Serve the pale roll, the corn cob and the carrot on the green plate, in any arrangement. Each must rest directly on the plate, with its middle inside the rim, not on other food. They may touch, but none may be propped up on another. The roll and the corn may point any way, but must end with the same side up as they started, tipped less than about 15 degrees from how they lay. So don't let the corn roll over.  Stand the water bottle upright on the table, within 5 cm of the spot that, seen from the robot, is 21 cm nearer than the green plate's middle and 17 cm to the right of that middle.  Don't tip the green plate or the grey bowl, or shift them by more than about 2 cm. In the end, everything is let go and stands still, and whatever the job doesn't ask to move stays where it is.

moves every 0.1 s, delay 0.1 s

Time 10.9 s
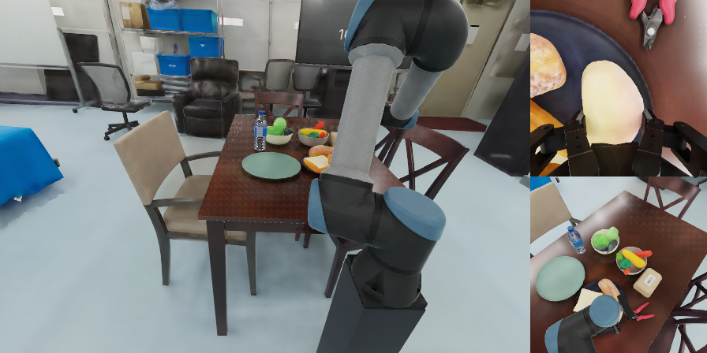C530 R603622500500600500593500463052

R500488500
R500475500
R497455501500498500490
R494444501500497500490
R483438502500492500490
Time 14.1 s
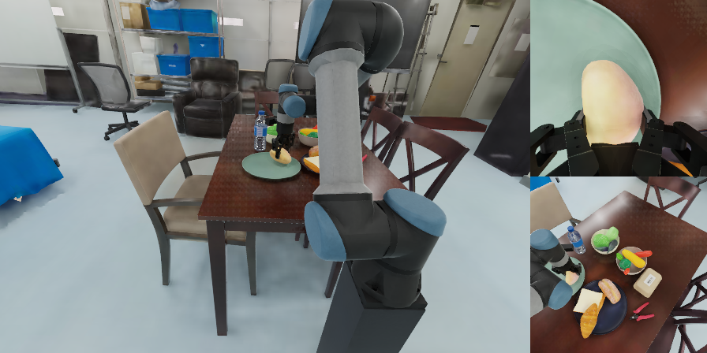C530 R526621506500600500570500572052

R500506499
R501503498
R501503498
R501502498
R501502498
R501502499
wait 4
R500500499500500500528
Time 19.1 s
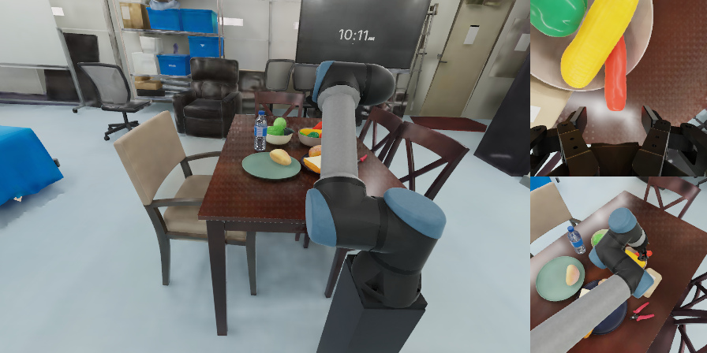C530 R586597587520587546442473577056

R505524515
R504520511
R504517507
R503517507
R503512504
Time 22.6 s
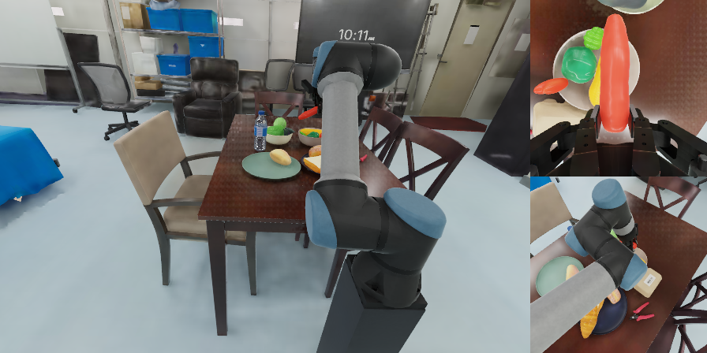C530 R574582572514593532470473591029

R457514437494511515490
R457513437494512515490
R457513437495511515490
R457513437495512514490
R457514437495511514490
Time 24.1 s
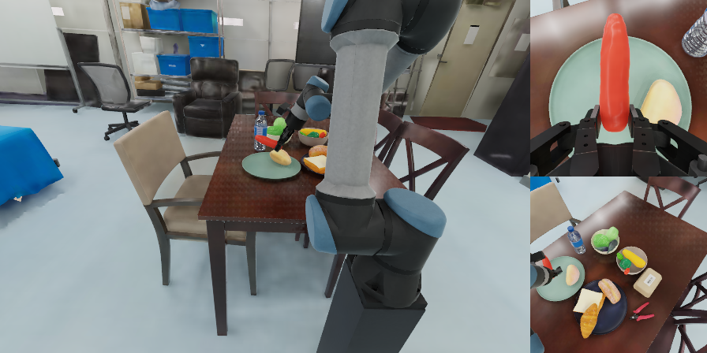C530 R518603485457589514535502594029

R477535466497506508490
R487533481498503504490
R492529490
R497516497
R498509498
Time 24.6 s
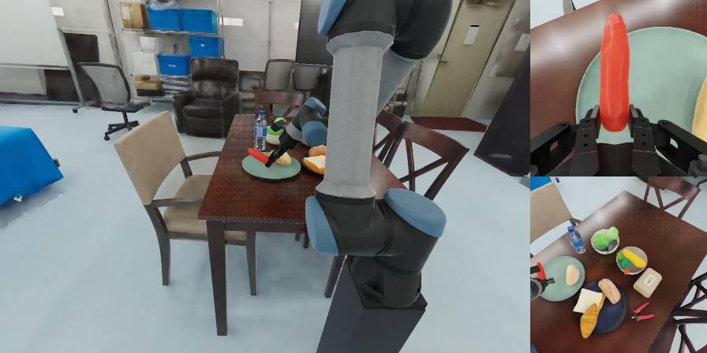C530 R511616474450586514541509591029

R499502498
R499501498
R499501498
R499501498
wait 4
R500506500
R499511500
R499515500
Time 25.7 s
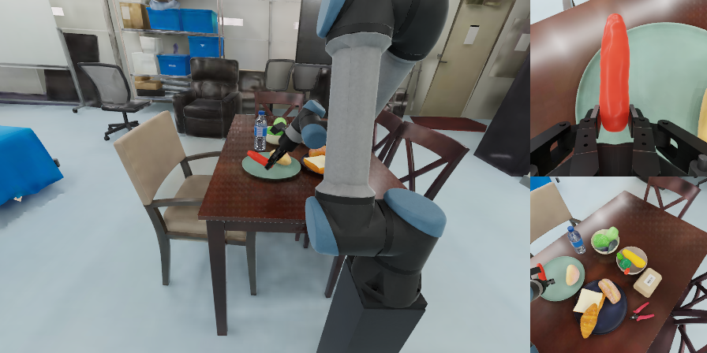C530 R510618474450586514541509591029

R499515500
R500510500
R500505500
hold
hold
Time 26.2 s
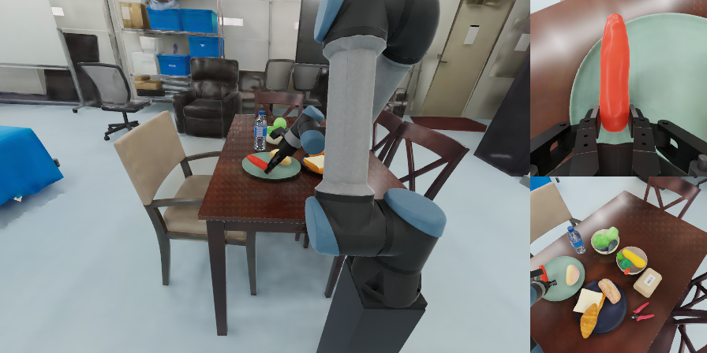C530 R510623474450586514541509591029

R500500499500500500521
R500500500500500500521
R500500500500500500521
R500499501500500500513
hold
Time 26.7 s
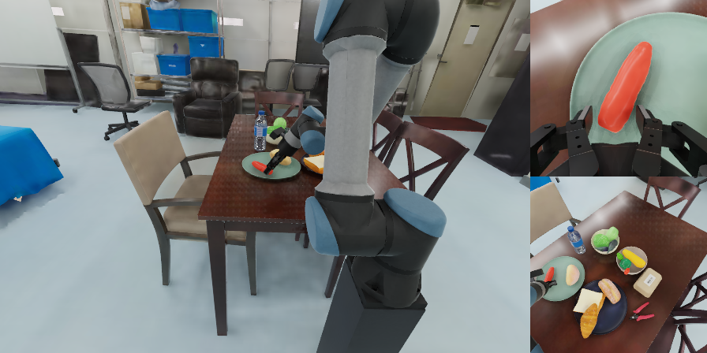C530 R510623474450586514541509591050

hold
hold
hold
R506490499
R512481498
R524468504501499500500
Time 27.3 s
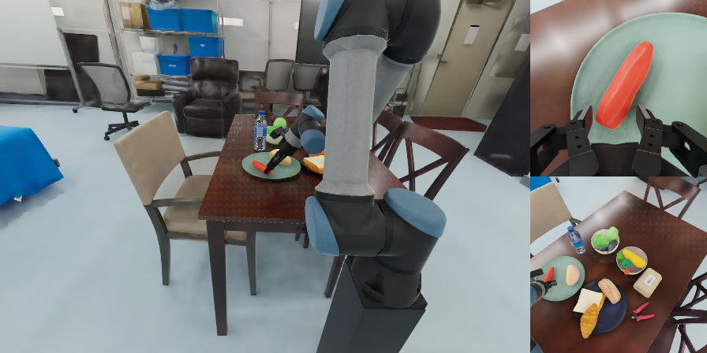C530 R511621473451586514541509591050

R532462511501498499500
R540463527502497498500
R543469538502496497500
R544480552503494496500
R543487557503494495500
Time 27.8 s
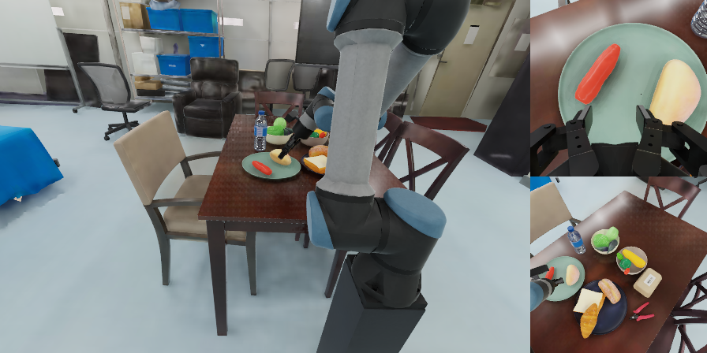C530 R526607483452587514537506593050

R543492561503493495500
R543493561502494495500
R543493561502493495500
R542494561502494495500
R543494561502493495500
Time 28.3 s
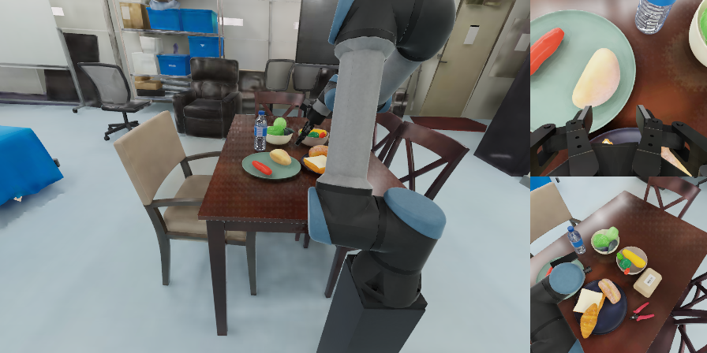C530 R543602507457590513529500596050

R543494561502494495500
R543493561502493495500
R543494561503493495500
R544494561503493495500
R544495561502494495500
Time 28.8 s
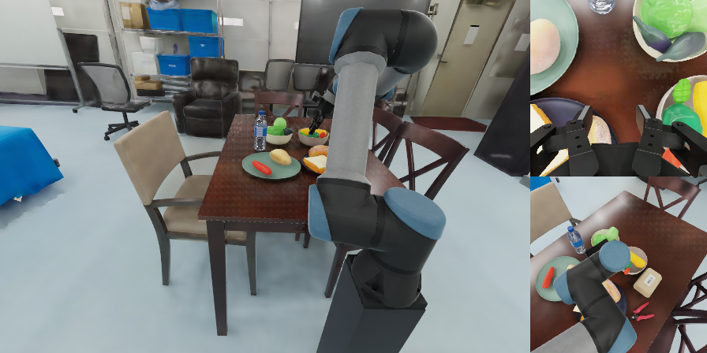C530 R561598535463592512518495598050

R543494560502494496500
R542495560502493496500
R539501557502494496500
R536507554502494495500
R525517543501496496500
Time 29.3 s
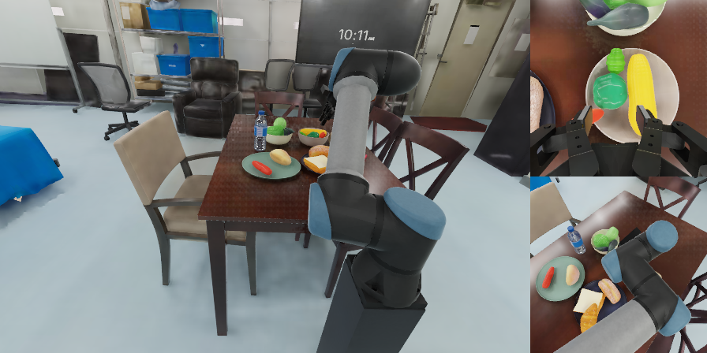C530 R579595562469594512507490599050

R516526533501496498500
R505529518
R500527511
R499517503
R500509502
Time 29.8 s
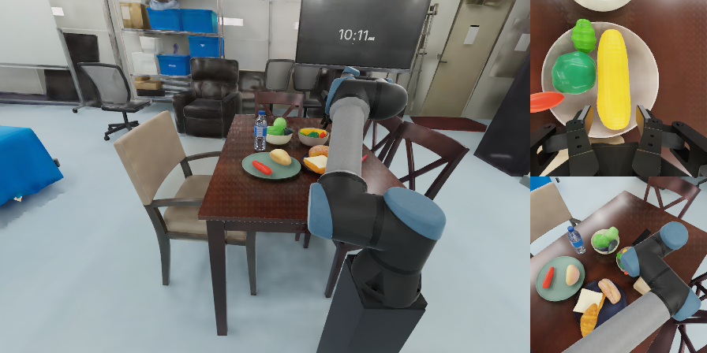C530 R585604576471595512502488599050

R500503500
R500502500
R500503500
R500503500
R500502500
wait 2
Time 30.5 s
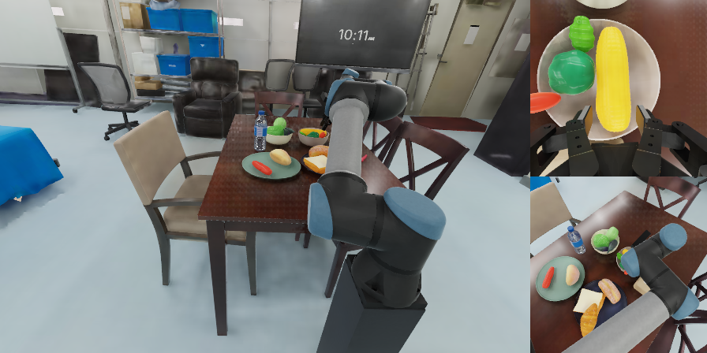C530 R585605576471595512502488599050

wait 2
R499504500500500499512
R498508501500500499512
R497510501500500500511
R497510501
R497511501
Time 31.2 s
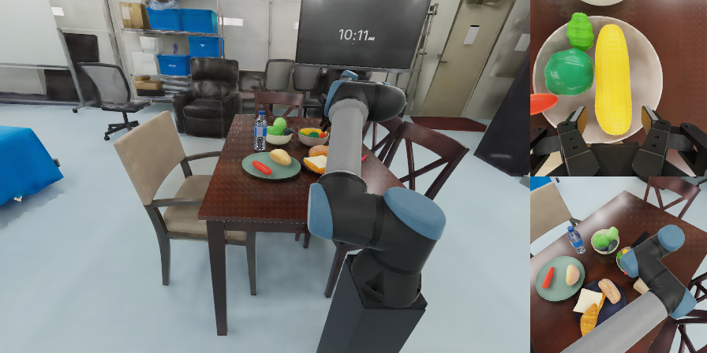C530 R585608576472595512502488599062

R497512501
R497512501
R496512501
R496512501
R496512501
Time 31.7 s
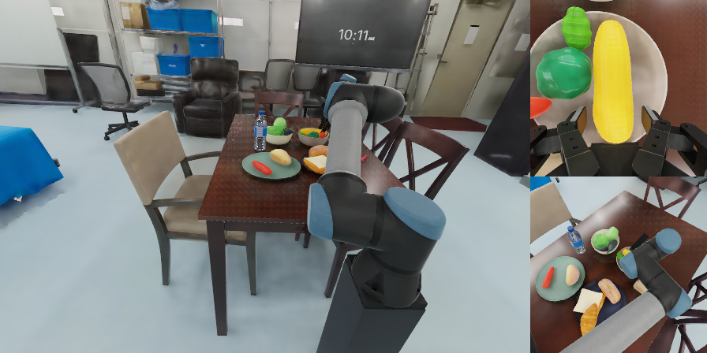C530 R584612577471595513502487599062

R497512500
R497512501
R497508500
R498505500
hold
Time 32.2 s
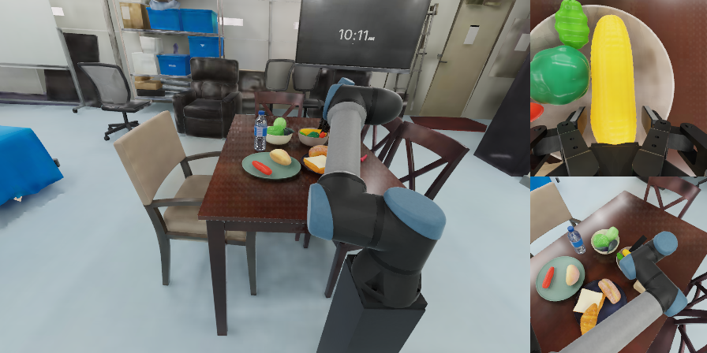C530 R583616577471595512502488599062

hold
hold
R499499500500499500460
R500499500500499500460
R500499500500499500460
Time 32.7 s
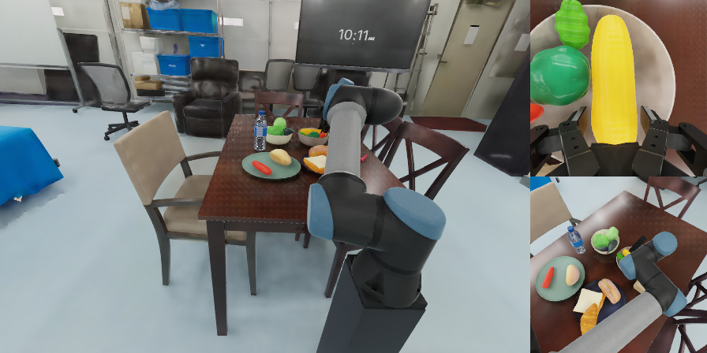C530 R583616577471595512502488599053

R500500500500500500460
R500500500500500500460
R500500500500500500460
R500489500
R500477500
